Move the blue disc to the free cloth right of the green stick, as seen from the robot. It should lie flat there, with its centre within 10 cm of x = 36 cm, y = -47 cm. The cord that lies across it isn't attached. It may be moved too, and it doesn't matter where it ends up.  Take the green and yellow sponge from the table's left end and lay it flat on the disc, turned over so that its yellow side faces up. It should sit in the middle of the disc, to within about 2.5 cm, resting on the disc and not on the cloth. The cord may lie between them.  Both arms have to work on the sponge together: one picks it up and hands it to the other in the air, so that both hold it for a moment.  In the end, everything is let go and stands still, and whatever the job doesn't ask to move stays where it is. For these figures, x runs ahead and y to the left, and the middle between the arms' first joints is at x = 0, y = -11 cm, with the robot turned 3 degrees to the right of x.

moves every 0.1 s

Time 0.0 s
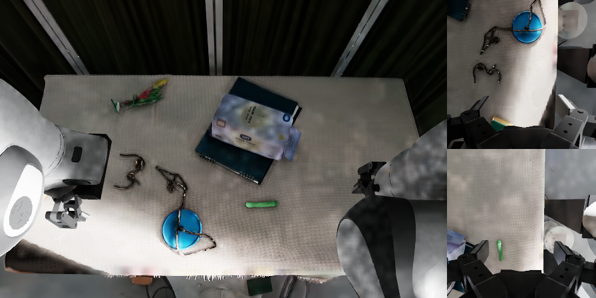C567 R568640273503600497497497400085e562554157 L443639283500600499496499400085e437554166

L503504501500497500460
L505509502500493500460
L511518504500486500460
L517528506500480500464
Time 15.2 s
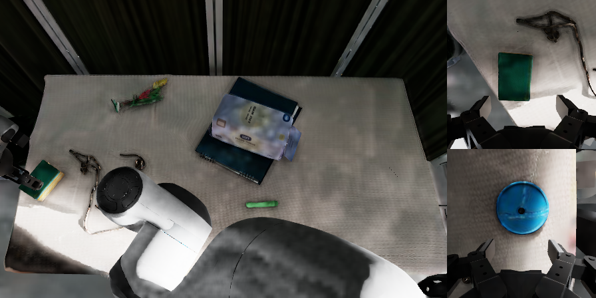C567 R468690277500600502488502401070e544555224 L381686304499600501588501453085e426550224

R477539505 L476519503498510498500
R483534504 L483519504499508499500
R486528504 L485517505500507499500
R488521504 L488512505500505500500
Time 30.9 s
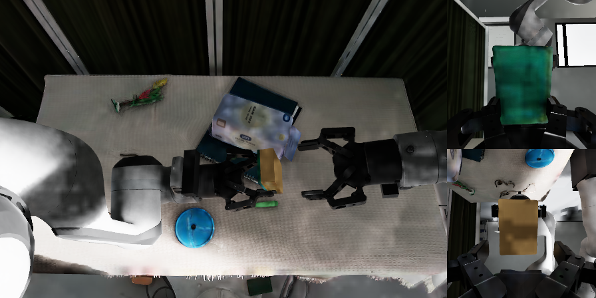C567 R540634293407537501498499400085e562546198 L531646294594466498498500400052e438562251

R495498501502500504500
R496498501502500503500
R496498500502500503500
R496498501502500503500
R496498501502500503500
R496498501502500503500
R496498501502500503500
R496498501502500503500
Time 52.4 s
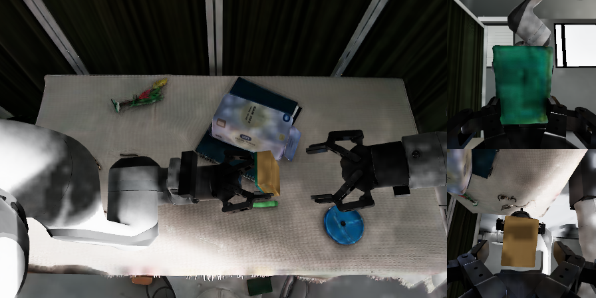C567 R545638293412547502501506400085e552547201 L530646293594466497497499400052e437562251

R492487504494502507500 L505501506
R492493503494502506500 L504501505
R490498502494501506500 L504501505
R489500501494501506500 L503501504
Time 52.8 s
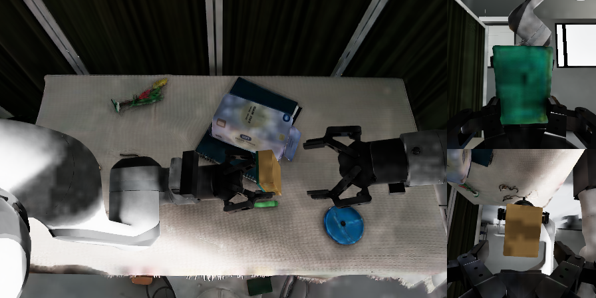C567 R542635294409541503499505400085e554547202 L530646294594466498497499400052e437562251

R488501500494501505500 L503501504
R488502499494501505500 L502501504
R488503499494502504500 L502501504
R488504498494502504500 L502501504
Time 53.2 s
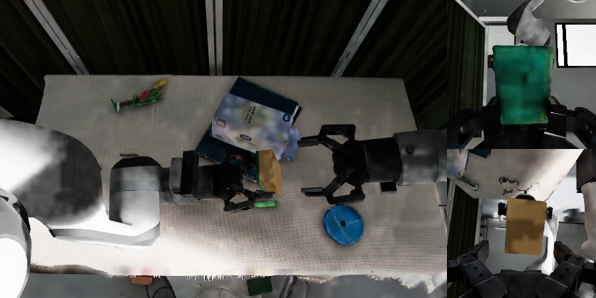C567 R539634295407536503499505400085e555547203 L531646294594466498497499400052e437562251

R491504497494501502500 L502501504
R494505496494501501500 L502501503
R496505496494501500500 L502502502
R497504496495501500500 L501502501
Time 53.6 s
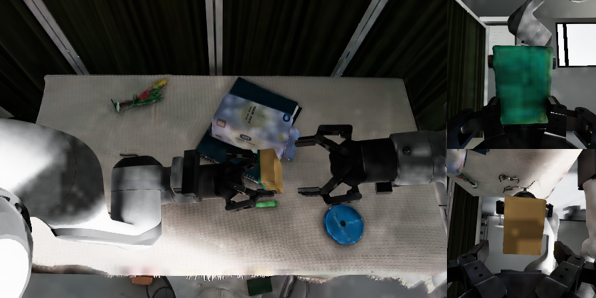C567 R538634295406534503499505400085e556547203 L531646294594466498498500400052e438562251

R497504496495501500500
R497504496495501500500
R497505496495501500500
R497505496495501500500
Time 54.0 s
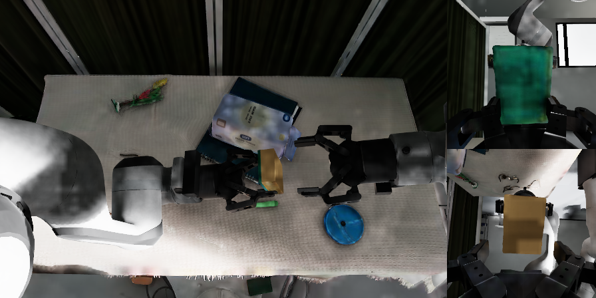C567 R538634295406534503498504400085e556547203 L531647294594466498498500400052e438562251

R497504497495501499500
R498503498496501499500
R499503498496501499500
R499503498496501499500
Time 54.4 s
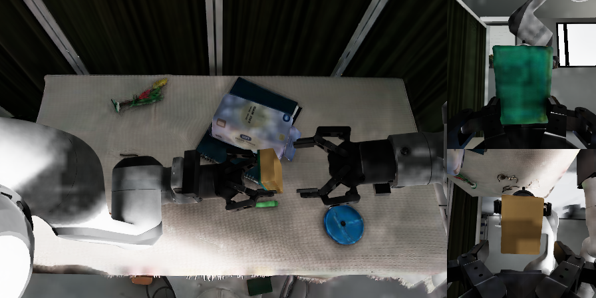C567 R538635294406534503498503400085e556547203 L531647295594466499498500400052e438562251

R499503498496501499500
R499503498497501499500
R499503498497501499500
R499503498497501499500
R499503498497501499500
R499503498497501499500
R499503498497501499500
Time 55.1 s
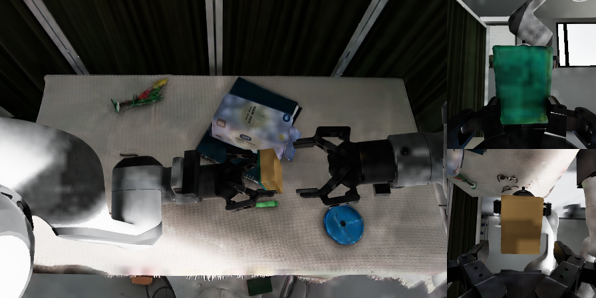C567 R537635294406533502498502400085e556547203 L531647295594466498498500400052e438562251

R499503499497500499500
R500502499
R501502500
R502502500
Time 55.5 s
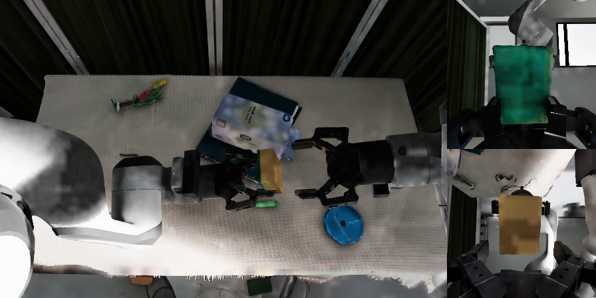C567 R537635294406533502498500400085e556546203 L531647295594466499498500400052e438562251

R502502500
R502502500
R495505501
R489507501
R480510502
R473512502
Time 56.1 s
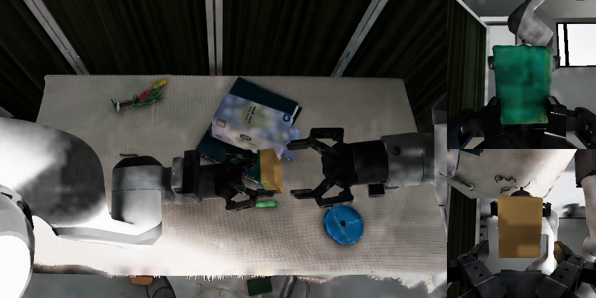C567 R534636294406534502498500400085e556547202 L531647295594466499498500400052e438562251

R472512503
R474512502
R483508502
R491505502
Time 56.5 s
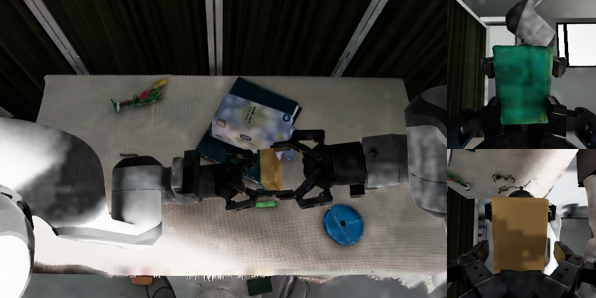C567 R527639294406534501499499400085e555547202 L531647295594466498498500400052e438562251

R497502502500501499460
R499502503500502499460
R499501502500501499460
R499501501500501499460
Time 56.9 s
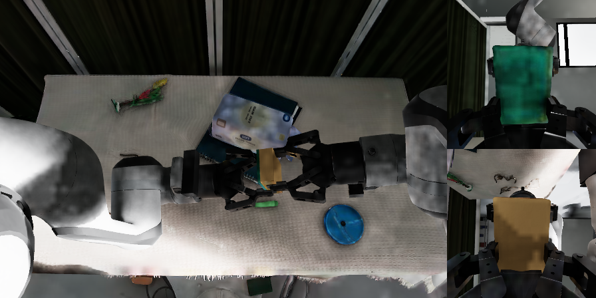C567 R527639295406534502498500400053e554547202 L531647295594466499498500400052e438562251

R498501499500500500460
R498501499500500500460
R498501499500500500460
R498501499
R498501499
R498501499
R499501499
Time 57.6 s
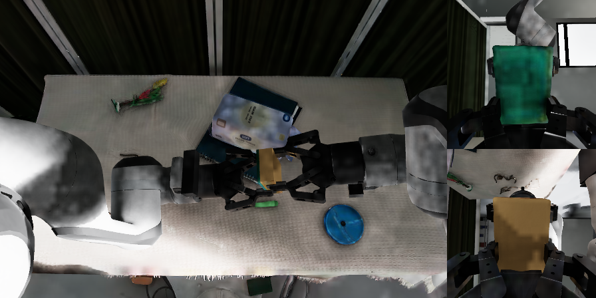C567 R527639295406534502498499400053e554547202 L531647295594466499498500400052e438562251

R499501499
hold
hold
hold
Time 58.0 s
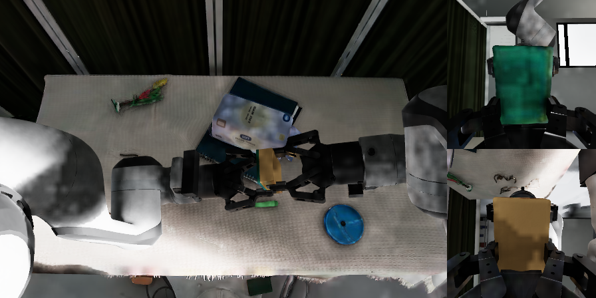C567 R527639295406534502498499400053e554547202 L531647295594466499498499400052e438563251

L501499499500500500533
L501499499500500500533
L501499499500500500533
L500499500500500500524
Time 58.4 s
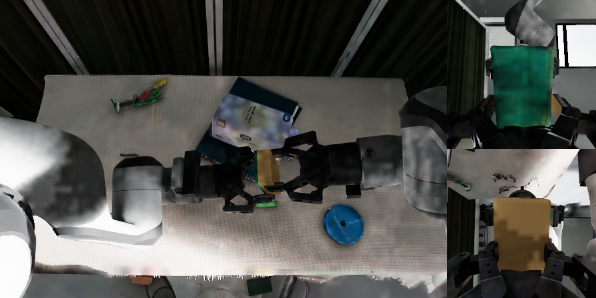C567 R526639294406534501498499400053e554547202 L531647294594466498498500400074e438563251

R503499501 L499500501500500500511
R504499502 L497500502
R504498502 L497501503
R502498501 L497501503
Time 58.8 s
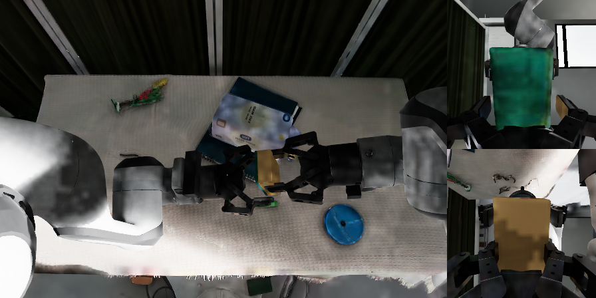C567 R526640294406534502498499400053e554547203 L532647294594465498497500400085e438563251

R502498501 L497501503
R502498501 L497501502
R502498501 L497501502
R502498501 L497501502
R512496501501500498490 L488505502
R523494500 L479508502
R532501498501500492490 L464511502
R539508493501498487490 L452512501
R538513491500498484490 L448512501
